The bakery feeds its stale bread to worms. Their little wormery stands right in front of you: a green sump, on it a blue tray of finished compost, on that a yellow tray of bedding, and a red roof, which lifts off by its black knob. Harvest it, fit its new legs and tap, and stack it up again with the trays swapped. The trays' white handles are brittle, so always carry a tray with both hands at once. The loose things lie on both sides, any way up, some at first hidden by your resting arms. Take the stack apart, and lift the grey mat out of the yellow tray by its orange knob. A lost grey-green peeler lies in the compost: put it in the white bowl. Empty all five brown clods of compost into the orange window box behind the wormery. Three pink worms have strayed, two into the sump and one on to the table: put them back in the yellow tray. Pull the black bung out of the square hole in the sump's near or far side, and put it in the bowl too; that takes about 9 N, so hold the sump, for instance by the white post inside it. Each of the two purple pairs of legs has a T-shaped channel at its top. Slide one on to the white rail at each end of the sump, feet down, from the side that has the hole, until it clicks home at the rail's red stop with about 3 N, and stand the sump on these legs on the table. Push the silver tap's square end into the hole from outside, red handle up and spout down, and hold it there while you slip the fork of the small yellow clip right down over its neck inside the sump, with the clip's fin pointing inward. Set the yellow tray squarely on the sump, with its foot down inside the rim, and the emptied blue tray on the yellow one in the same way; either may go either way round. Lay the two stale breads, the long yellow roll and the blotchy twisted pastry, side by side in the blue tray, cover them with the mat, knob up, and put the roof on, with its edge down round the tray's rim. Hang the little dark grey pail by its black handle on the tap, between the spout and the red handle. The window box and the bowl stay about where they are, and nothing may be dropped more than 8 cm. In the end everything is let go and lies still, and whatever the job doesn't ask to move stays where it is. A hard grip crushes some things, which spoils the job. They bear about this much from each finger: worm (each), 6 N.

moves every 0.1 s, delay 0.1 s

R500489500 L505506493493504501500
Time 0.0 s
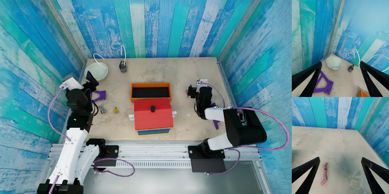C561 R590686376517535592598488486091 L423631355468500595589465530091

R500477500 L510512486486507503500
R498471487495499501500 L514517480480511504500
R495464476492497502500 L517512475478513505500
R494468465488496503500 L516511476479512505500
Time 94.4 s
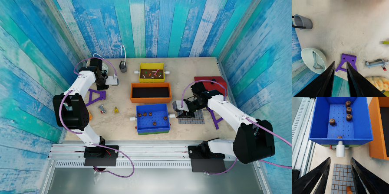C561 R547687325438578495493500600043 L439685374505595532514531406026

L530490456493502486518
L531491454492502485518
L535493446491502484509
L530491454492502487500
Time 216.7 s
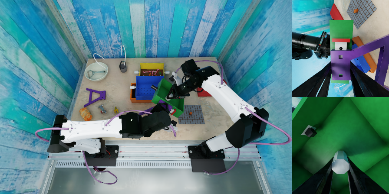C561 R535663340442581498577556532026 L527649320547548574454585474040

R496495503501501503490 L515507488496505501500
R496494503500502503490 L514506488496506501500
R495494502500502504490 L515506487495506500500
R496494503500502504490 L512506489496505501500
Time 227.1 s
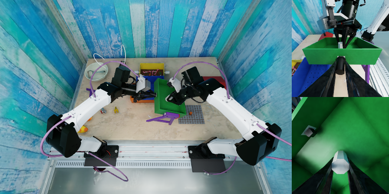C561 R535663339444581519566530570026 L513652339592539500500500400017

L499500500500500500484
L499500500500500500484
L499500500500500500484
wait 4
R504505499499501498490 L499498500
R509510499498502495490 L498496501501500500490
R512514499498503493490 L498494501
R516518499497505491490 L497493501502500499490
R519521498496505490490 L496492501
R522524498495506488490 L494490502
R523526497495506487490 L493489502503499499490
R524528496494506486490 L491487502503499499490
R526529495494507486490 L489486502503499499490
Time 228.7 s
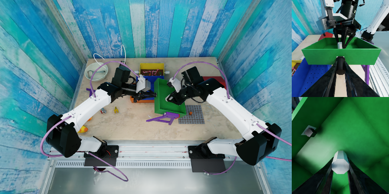C561 R535663339444581518565530570026 L513652339592539500499501400017

R527531495494507485490 L486484502503499499490
R528531495493507484490 L483482502503498499490
R529532495493508484490 L481481503502498499490
R529531495493508484490 L479479503502498499490
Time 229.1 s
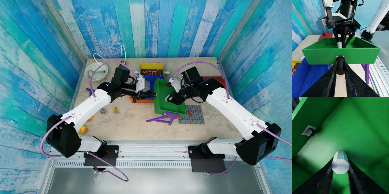C561 R536664339447583519567527569026 L511652339592540501500501400017

R525527494494506487490 L483478500503499498490
R517520496495504491490 L489480494503502498490
R514517497496504494490 L490481492502503498490
R511514497497503495490 L490481493502503498490
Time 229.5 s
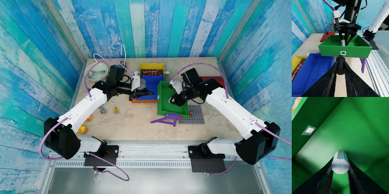C561 R540668338454587518572524565026 L507651341591540504503502400017

R507509498498502497490 L489480494502502497490
R503503499 L492481494502502497490
L495482493502503497490
L497483493502503497490
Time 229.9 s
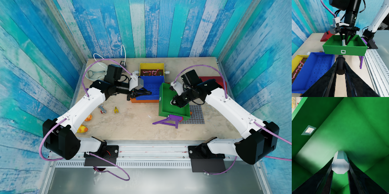C561 R543671337458589517574523563026 L505650341591541504503502400017

L498483494502502497490
L498483495502502497490
L498483495502502497490
L498485496502502497490
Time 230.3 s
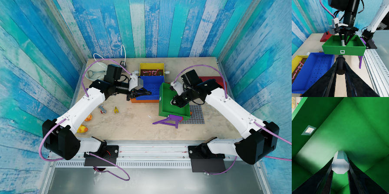C561 R543671337458589517574523563026 L504648340592540503502503400017

L499491496
L500497498
hold
hold
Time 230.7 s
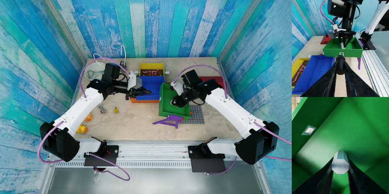C561 R543671337458589517574523563026 L504645339593538502501504400017

hold
hold
R498497500505493499490 L490506510500498504490
R498495500509486498490 L479511518501497507490
R497494500512482497490 L470517526501495510490
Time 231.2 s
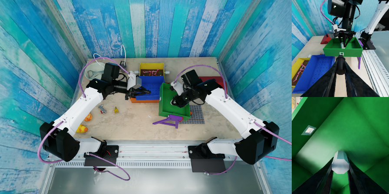C561 R543671337458589517573522565026 L501644342592539505502506400017

R497492501514480497490 L468527527500496512490
R497491501514480497490 L469531523499497513490
R497490501515480497490 L468531523499497514490
R496488501515480498490 L466530524500496515490
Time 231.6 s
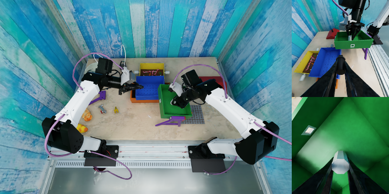C561 R543671337458589517563515577026 L491648351588546510507509401017

R496487501516480498490 L464530525500496516490
R497488502513485499490 L475527516498497513490
R496488502514484499490 L474528515498497513490
R495487502514483499490 L472528517498497513490
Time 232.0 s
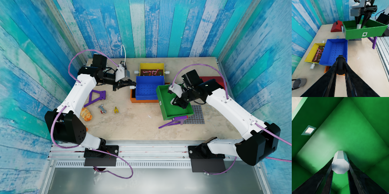C561 R543670337458589518552508585026 L483652358583554516510513401017

R495487502515481498490 L465529524498495514490
R494486502516481498490 L462531527498495515490
R494485503517480499490 L462533525498495516490
R493484503517480499490 L463532524498495516490
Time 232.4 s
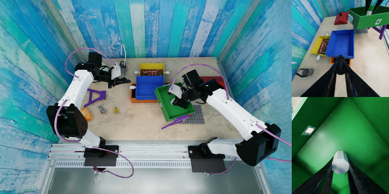C561 R543670337458589519540500592026 L472657367575562522514517403017

R493483503518479499490 L462532524498495516490
R492484503518479499490 L462532525497495515490
R491483503518479499490 L461532525497495515490
R490483503518479500490 L461533525497495515490
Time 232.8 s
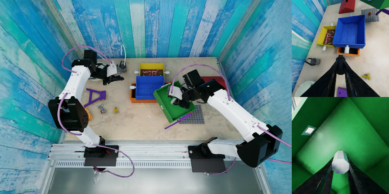C561 R543668337457588520525490596026 L461661376566570528518522404017

R489483503518478500490 L461532524497495515490
R488482503518478500490 L461532524497495515490
R488482503518478500490 L461532524497495515490
R487482503518478501490 L460533524497494516490
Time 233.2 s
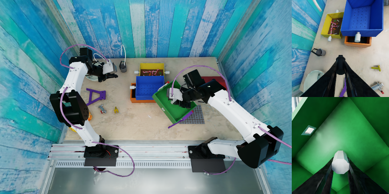C561 R542668337457588521509481598026 L451666384556576533520527406017

R486481503519478501490 L460533525497494516490
R485481503519478502490 L459532526497494515490
R484482502518477502490 L458532528498494515490
R484483502518478502490 L458532527498494515490
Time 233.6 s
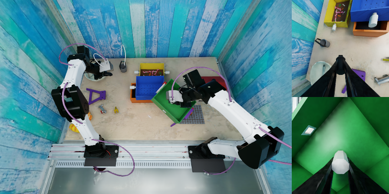C561 R541667337455586523493472596026 L440671393545582536521530407017

R484484502518478501490 L458533527498494515490
R484485502518478501490 L458532529499494516490
R484485501518477501490 L457531530499494516490
R485486501518477501490 L456531531500493516490
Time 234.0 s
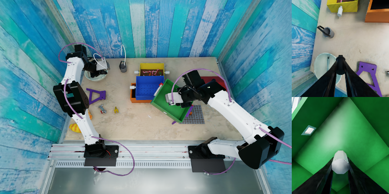C561 R540666337454585523477463590026 L429677400533586539522533408017

R484487501518477502490 L456531532500493516490
R484487501517478502490 L457531530500493515490
R483487501518476501490 L457530530501493515490
R482486501520473501490 L458530529500493515490
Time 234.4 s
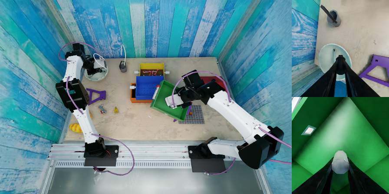C561 R538666337452584523462456582026 L419681409522588542523537410017

R484486501517478502490 L468526521500495512490
R486487501514484503490 L478531514499496509490
R488488501510489503490 L487538505498497506490
R489489501509491503490 L490536504498498505490
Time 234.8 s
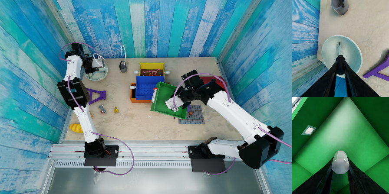C561 R537666337450583523452451572026 L413684414514588545523541412017

R489488501508492504490 L491540502497498504490
R489488501507493504490 L491535504498498505490
R490489501506495504490 L492535504498498504490
R493491501505497503490 L492535502498498504490
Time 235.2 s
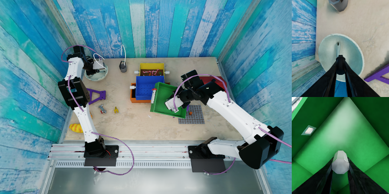C561 R535665336447582523449447568026 L413690414514589544523541412017

R496493501503498502490 L493535502498498504490
R499496502 L493535501497498504490
R500499501 L493531501497498504490
L493531502498498504490
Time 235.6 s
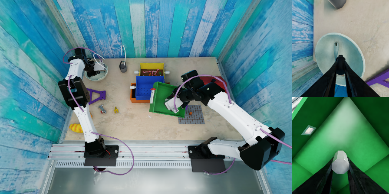C561 R534663336445580524448444565026 L412692415514588545523541412017

L493535500497498503490
R501499502 L493536499496498503490
L493532500496498503490
L493529500496498503490
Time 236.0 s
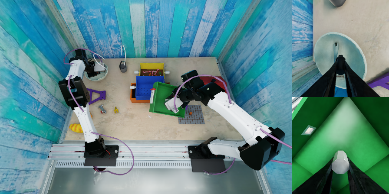C561 R534663336445580524448444565026 L412694415514588545522542412017

L493528499496497503490
L493527499496497503490
L493526499497498503490
L494527498496497503490
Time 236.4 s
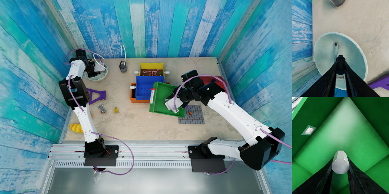C561 R534663336445580525448444565026 L412695415513588545522542412017

L495525498496498503490
L496517498497498502490
R500503499 L498507499
R500503499
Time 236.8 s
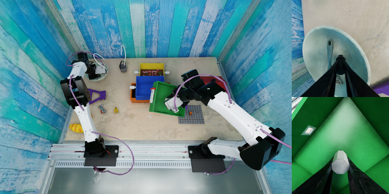C561 R534662337445579525448444564026 L411703414510590542523539411017

R500503499 L500496501
R501503500 L501495501
R501503500 L501495500
R501502499 L501495500
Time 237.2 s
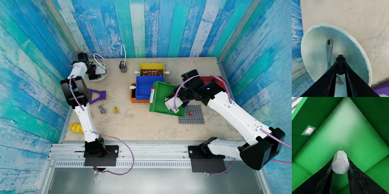C561 R534662337445580525448444565026 L410703414510590542523539411017

L501495500
L501496500
L501496500
L501496500
L501496500
L501496500
L501496500
L501496500
L501496500
L501496500
L501496500
L501496500501500500516
L501496500501500500516
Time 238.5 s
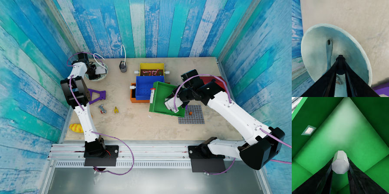C561 R534663337445580524448444565026 L410703414510590542523539411018

L501497500501500500514
L501497500
L501498500
hold
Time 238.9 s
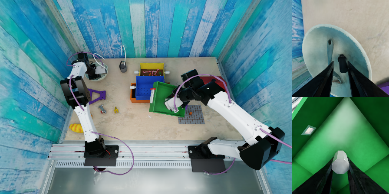C561 R534663337445580524448444565026 L410702415510590543523540411032

L500496500
L500491500
L500479501
L500469500
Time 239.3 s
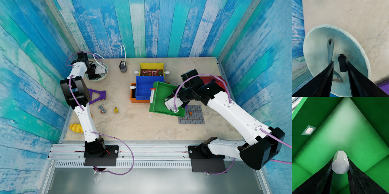C561 R534663337445580524448444565026 L410701414510590543523540411032

L500459501
L501458498
L504471487497493497500
L506486476494486493500
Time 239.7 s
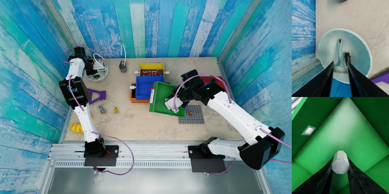C561 R534663337445580524448444565026 L410689417509588547524544413032

L508498468492480491500
L507505467491477490500
L506508469492475491500
L504506473493474492500
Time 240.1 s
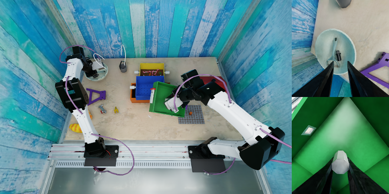C561 R534663337445580524448444565026 L412688406509591541545533417032

L504503477495474493500
L504500481497474494500
L503501481497473494500
L503501481497473494500
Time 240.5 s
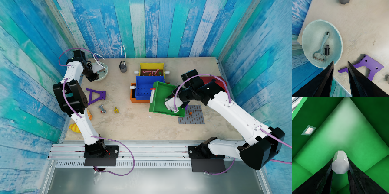C561 R534663337445580524448444565026 L415688396508593537567523429032

L502502481497473494500
L502503480497473494500
L503504480497473494527
L503504481497473494527
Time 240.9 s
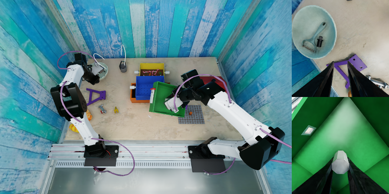C561 R534663337445580524448444565026 L417688388507594534584513447044

L503505481497474494514
L502506481497474494500
L502508481497474494500
L503509481497473494500
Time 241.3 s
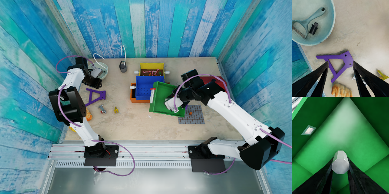C561 R534663337445580524448444565026 L419690380507595531595504469058

L503511482497473494500
L503512482496473494500
L501514486497474495500
L500514489497477496500
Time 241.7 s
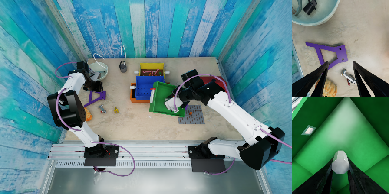C561 R534663337445580524448445565026 L421693372507596528600494495058

L500513493498481497500
L498512499499487499500
L498511503500493501500
L497511505501497502500
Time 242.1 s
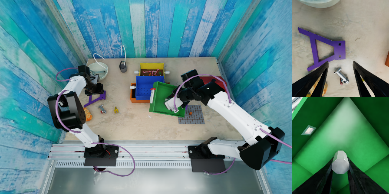C561 R534663337445580524448445565026 L422696369507596527599490510058

L497512505
L497514505
L497514506
L497514506
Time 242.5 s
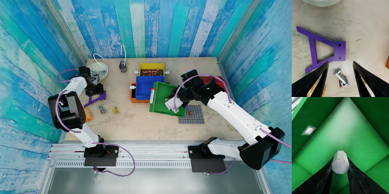C561 R534663336445580524448445565026 L422697370507596528599490511058

L498513505
L498513503498500502500
L498513502497500502500
L497513501497500502500
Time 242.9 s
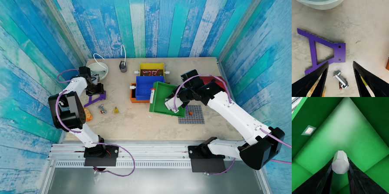C561 R534663336445580524448445565026 L422697371507595530599490511058

L497513501497500502500
L497513501497500502500
L497513501497500502500
L498511500497500502500
L498505500
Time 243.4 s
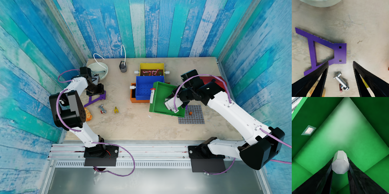C561 R534663336445580524448445565026 L422700371506596527599491511058

hold
hold
hold
hold
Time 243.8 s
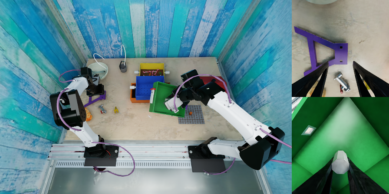C561 R534663336445580524448445565026 L422701371504596527599492511058

hold
L501508503
L501515504
L502520505500500501500
L502519503
L501515503
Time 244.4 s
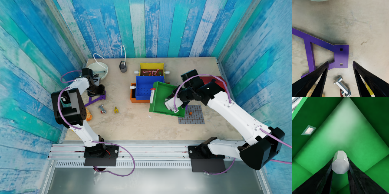C561 R534663336445580524448445565026 L422705372504596526599493511058

L500511504
L500511503
L500511502
L501511501500499500500
